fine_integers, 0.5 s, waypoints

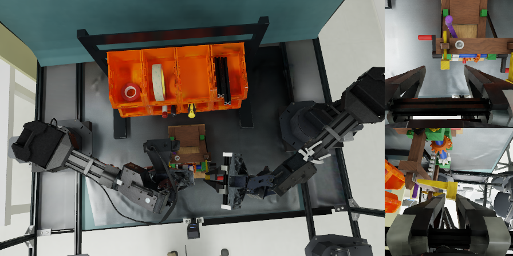R -175 -61 258, 17 71 -69, -99 13 -11, 13. L -141 60 268, 37 -2 -93, -1 -100 2, 55. Camera -198 -10 1043, 22 -1 -98, -8 -100 0
-17452,-6105,25824,-16315,17682,5789,1259,-14118,6012,26786,30618,-68,5953,5478

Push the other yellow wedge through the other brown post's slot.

-17313,-6247,25364,-16409,17637,5675,0,-14100,6021,26795,30626,-58,5945,5615
